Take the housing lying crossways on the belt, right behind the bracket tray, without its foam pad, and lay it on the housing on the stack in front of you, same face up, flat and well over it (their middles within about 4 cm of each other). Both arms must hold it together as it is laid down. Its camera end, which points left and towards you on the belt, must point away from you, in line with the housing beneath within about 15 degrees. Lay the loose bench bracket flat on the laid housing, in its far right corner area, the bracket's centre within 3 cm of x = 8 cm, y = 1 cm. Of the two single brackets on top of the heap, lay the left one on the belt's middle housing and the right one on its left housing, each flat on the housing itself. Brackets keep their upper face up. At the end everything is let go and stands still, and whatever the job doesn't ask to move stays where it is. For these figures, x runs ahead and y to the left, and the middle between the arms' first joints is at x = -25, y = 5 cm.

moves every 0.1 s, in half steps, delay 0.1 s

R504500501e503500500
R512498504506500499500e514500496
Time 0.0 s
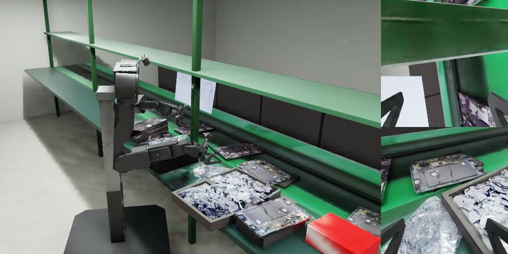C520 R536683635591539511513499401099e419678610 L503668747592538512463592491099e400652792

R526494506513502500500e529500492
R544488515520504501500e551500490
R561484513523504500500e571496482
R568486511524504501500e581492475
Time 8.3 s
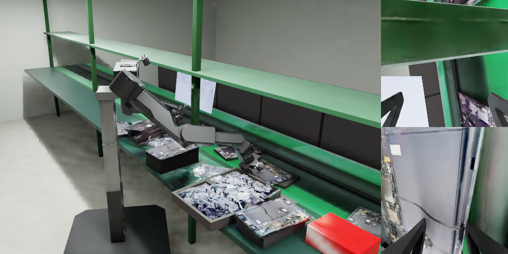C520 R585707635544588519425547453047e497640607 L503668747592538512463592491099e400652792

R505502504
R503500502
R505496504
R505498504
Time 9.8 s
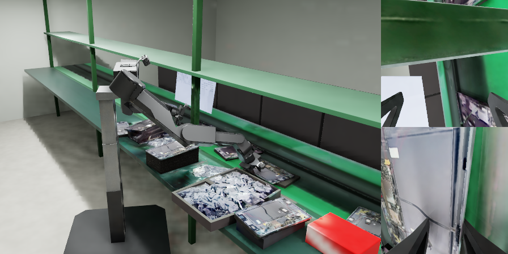C520 R587705636547586519427550454034e496641607 L503668747592538512463592491099e400652792

R488488493510500487485
R488484493512500482483
R492478494515498478486
R496468499518498474485
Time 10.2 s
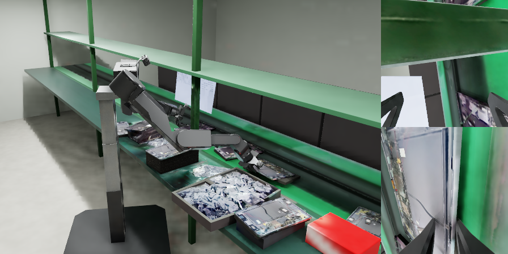C520 R586702637556578527433562459022e490646602 L503668747592538512463592491099e400652792

R501460498521500471487
R506452499520500468488
R509446495519500466491
R513440490518500468486
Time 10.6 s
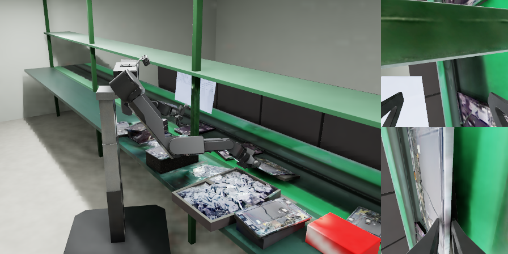C520 R586696641570560538449580468012e482653599 L503668747592538512463592491099e400652792

R515438484518502471488
R509430476515504471490
R498424470514504473492
R489422469514502473493
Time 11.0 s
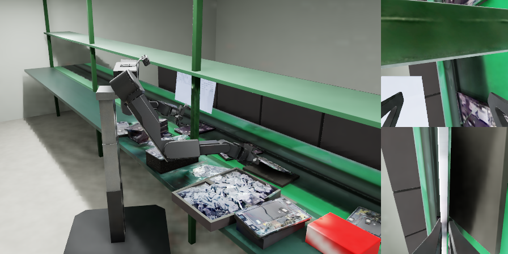C520 R587687641579543544462590479008e476657598 L503668747592538512463592491099e400652792

R493408467514502470493
R503422474507500478493
R509436482502500484493
R511454486500500490493
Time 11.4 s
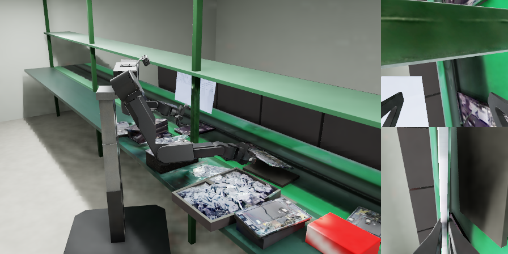C520 R584682639583533545470594484008e471660595 L503668747592538512463592491099e400652792

R510458485500500490493
R511458486500500490493
R510460485499500492493
R510468485499500494493
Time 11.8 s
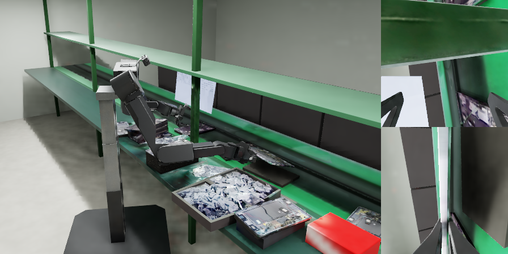C520 R584680638583532545472595484008e471660595 L503668747592538512463592491099e400652792

R509476492
R508482499
R506486502
R502494501
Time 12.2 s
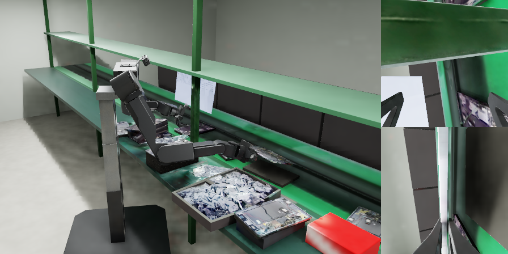C520 R585677637584531545474595484008e471659594 L503668747592538512463592491099e400652792

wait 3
L501498498e502498501
L504496495502502497500e509494507
L506494489503502492500e517488514
L507490485507504488500e530480524
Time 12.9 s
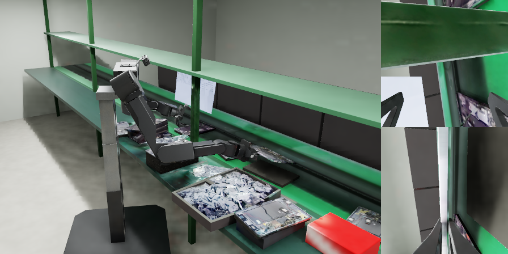C520 R585677637584530545474595484008e471659594 L503668745592536512465593491099e402651793

L507490485511506486500e538472530
L501496483513508487500e541464532
L496498482511510486500e544460535
L491498483511510483500e545454536
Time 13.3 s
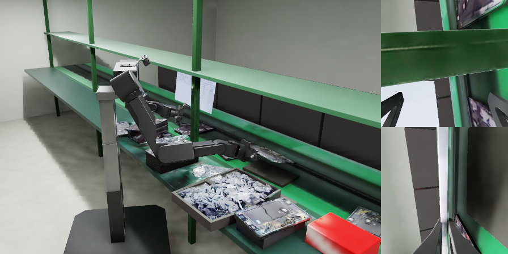C520 R585677637584530545474595484008e471659594 L504664741597523509477597497099e409646799

L483502489512510484500e545450536
L473506492511512486500e541446535
L464506500508514486500e537442534
L457512506506514489500e531442532
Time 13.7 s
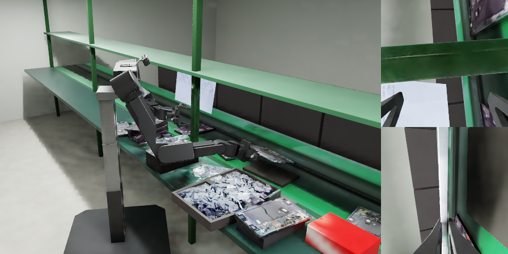C520 R585677637584530545474595484008e471659594 L499661739600509503491600502099e417636805

L452514516507512491500e528442530
L448514520505510494500e523444526
L446514526502510497500e518446522
L445512531501510498500e511450522
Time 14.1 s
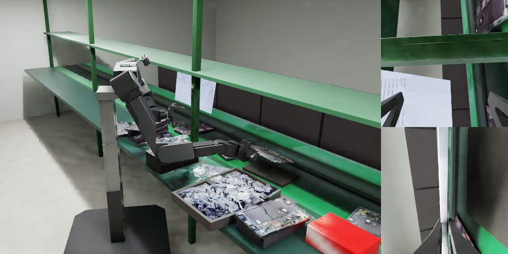C520 R585677637584530545474595484008e471659594 L488661741600501495499600501099e421626810

L448512533502506501500e506454518
L454510532502504501500e504462514
L462508526500506500500e501468511
L471508523e501476508
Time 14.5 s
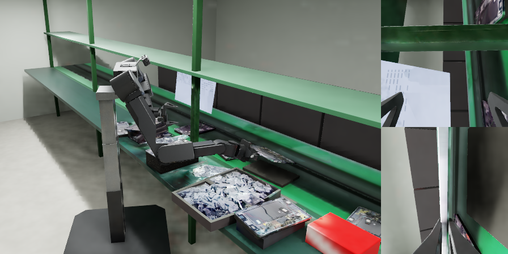C520 R585677637584530545474595484008e471659594 L480661746600500491500600499099e423619813

L482508519503500502500e501484506
L494504511e500490503
L499502507
L501502506
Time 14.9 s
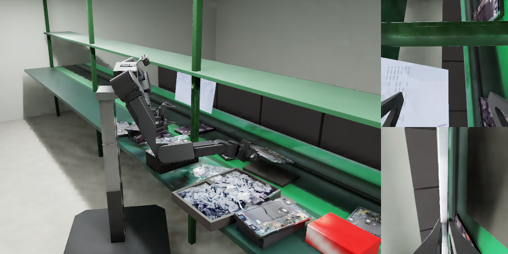C520 R585677637584530545474595484008e471659594 L477662748599501490499600499099e423617813

L501502506
L502502507
L502502507
L501502506
L500502503
hold
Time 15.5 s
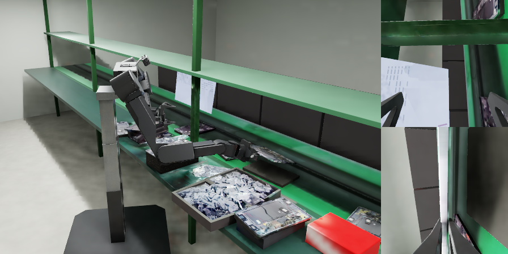C520 R585677637584530545474595484008e471659594 L477662748600501490499600500099e423616813

hold
R479494504502502497493 L508500481500504500500
R457488506504504495493 L515500461500506500500
R432482512505502491493 L522494441498508499489
R418492514503502492493 L525492423493512499489
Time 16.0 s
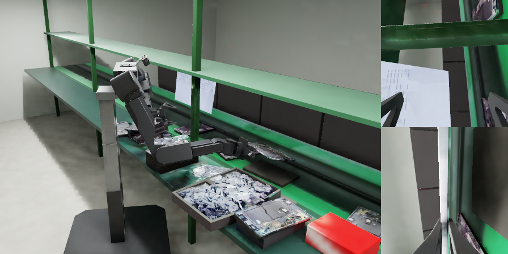C520 R580672638586526544478597487008e466662593 L479664745599501488499600504095e425618812

R423494510505502494493 L523484426491512498494
R426482510506502492493 L523482429494510498494
R427474511506504489493 L523484426493510499494
R428474514506502489493 L523480426491510498500
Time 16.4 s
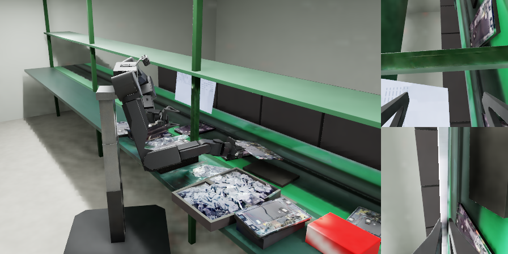C520 R568672639588522543481598489008e454666591 L483664734598502482499600504084e430624809

R425480517506502492493 L524480427491510498493
R422484518506504492493 L524482427493510499493
R425482517506502492493 L524480427494510498500
R424486519508502493493 L523478426492512497493
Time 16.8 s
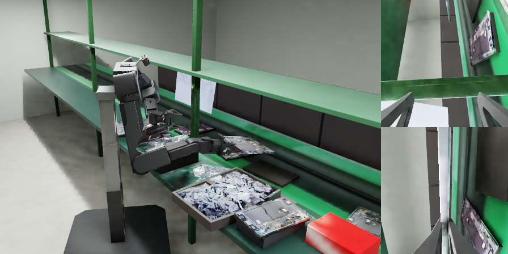C520 R553666640590514541488599491008e441670590 L488664720597503476498600503074e438631803

R423484520508504493493 L524478427492512497493
R425482520509504492493 L525480433494510498500
R423480523507502491493 L526480431494508498493
R422484518506504492493 L528482433494508498493
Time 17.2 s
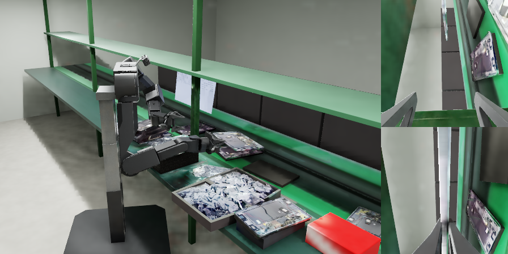C520 R541662642591507540494600495008e428671590 L492663708595502469498600502065e446636797

R425488517508504493493 L526482431494510498500
R436490516507504495493 L529484434497510498493
R446492513505504497493 L533488432497508498493
R456490511505502497493 L528486438497508498500
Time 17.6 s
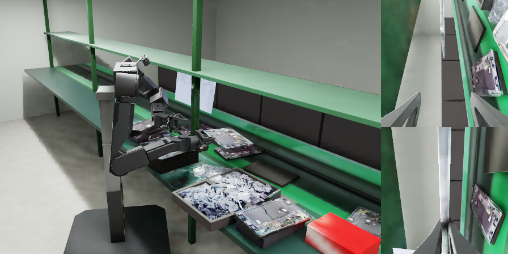C520 R529660644592503539498600498008e418671590 L497661695593502462498600501053e454640789

R471496510 L528488436497508498493
R487504507 L534488435497508498493
R491508505 L533490439497506498500
R492508504 L534486448497504498500
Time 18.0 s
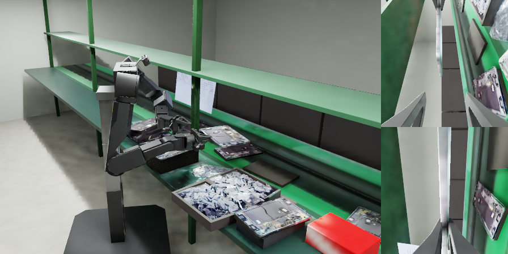C520 R526659645592501539499600499008e415671591 L502660683590501457499600500046e461642781

R492508504 L536492457498504499500
R493508505 L530490472
R495504503 L530490478
R496504502 L528494481
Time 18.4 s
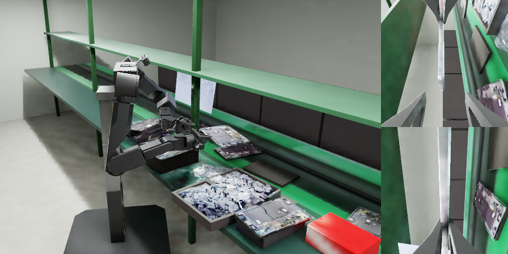C520 R526659645592501539499600500008e414672592 L507660678589501455499600501046e466643776

L526490483
L522488485
L523492487
L521492486
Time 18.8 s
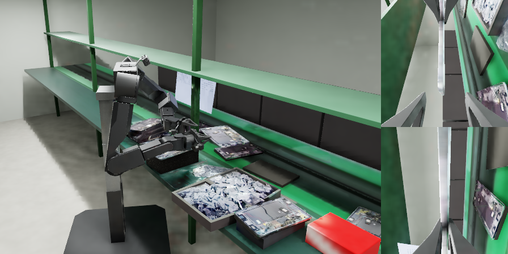C520 R526659645592501539499600500008e414672592 L510661675589502455499600501046e468643774

L521488486
L514488488
L515490491
L516492490
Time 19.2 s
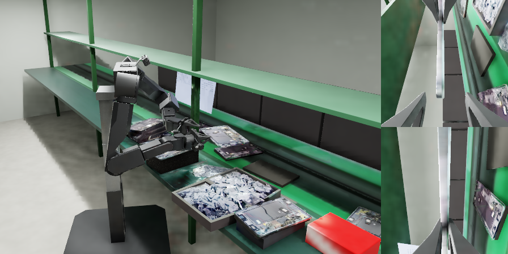C520 R526659645592501539499600500008e414672592 L513661674589501455499600501046e469643772

L518490486
L513490490
L506488492
L504490495
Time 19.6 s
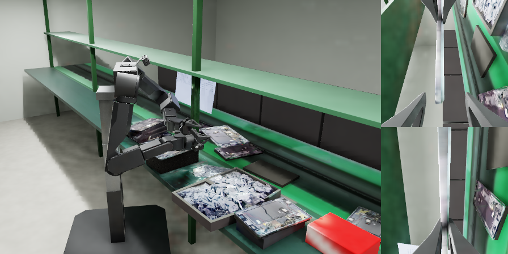C520 R526659645592501538499600500008e414672592 L515661673589501455499600501046e470642771

L504490495
L504490495
L505490494
L502492494
L501496496
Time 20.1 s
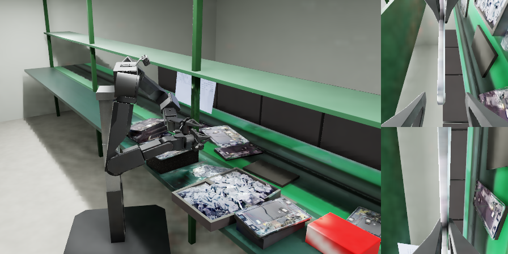C520 R526659645592501538499600500008e414672592 L515660673589500455500600500046e470643771

hold
hold
L505500494500500500495
L510500487500500500495
L509500489500500500489
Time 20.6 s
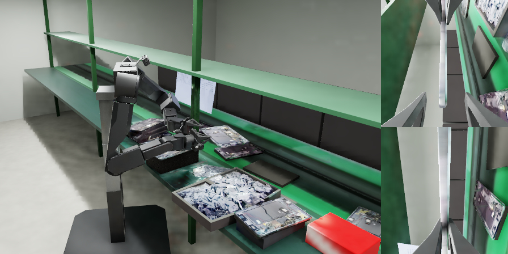C520 R526659645592501538499600500008e414672592 L516660672589500455499600500041e470643770

L505498497500500500493
hold
hold
hold
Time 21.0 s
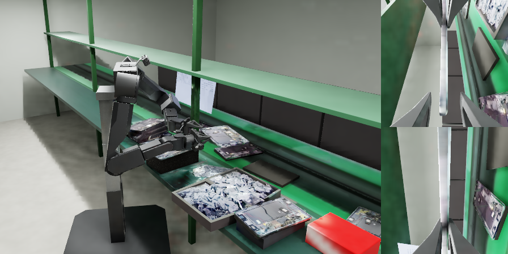C520 R526659645592501538499600500008e414672592 L516659671589500455499600499033e471643769

hold
L501500506501500498490
L498500506500500500490
L498500503500500500470
L498500503500500500477
L498500503500500500490
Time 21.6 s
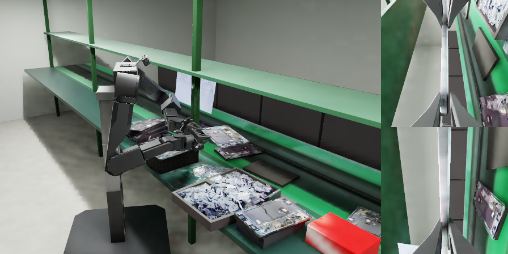C520 R526659645592501538499600500008e414672592 L516659671589500455499600499008e471643769

L496500502500500500493
L498500503500500500493
L498500503500500500493
R500500500500500500523 L498502503
R500498500500500500523 L499502502
R500500500500500500519 L499504502
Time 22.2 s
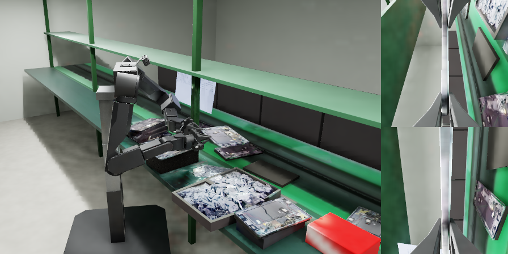C520 R526658646592500539500600500026e414672592 L516660671589501455499600501008e471643769

R501508498
R501510498
R501510498
R501510498 L498500496
R492506494499500502505
R483506492499500502505
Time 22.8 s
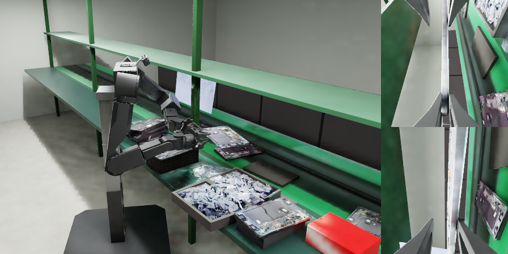C520 R526658646592499539500600501030e413672592 L516660672589501455499600501008e471643770

R467508487499500502510
R455506482499500502508
R446504478499496502508 L489502507500508500493
R441504474497492500505 L480504515500518500493
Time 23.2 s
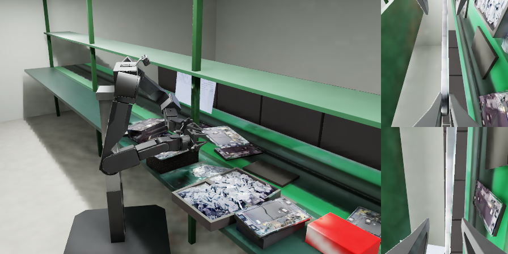C520 R519659643593500538500600502041e405669590 L516660671588501453499600500008e470642772

R435508469497486500500 L468510531502526501493
R431514461496482502500 L463504537501530498493
R452512470495488503500 L474490523500520497493
R453512473495488503500 L475488521498522496493
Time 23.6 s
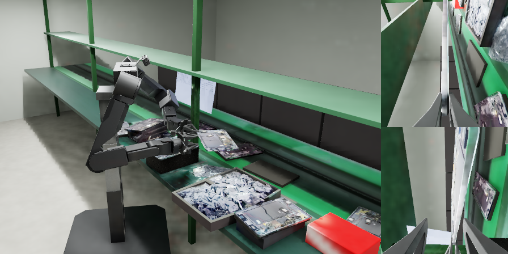C520 R507662637589501545499600501043e394662583 L510665678579504439497600503008e466638780

R441504474498482499500 L465486518495532496493
R453512473494488501500 L475492521500522497493
R450524473493488505500 L480500532503518500493
R443514475498482503500 L470494525498530499493
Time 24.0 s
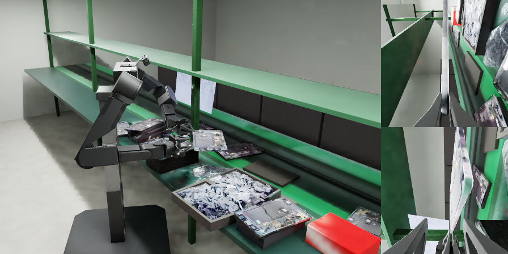C520 R498660634584497554502600503043e386654578 L503665682567503425498600502008e463633787

R454518471495488506500 L479492519498522496493
R450530473492488507500 L479500527500520497493
R441518481497482500500 L471506530501528498493
R451520481496488505500 L482502526501520498493
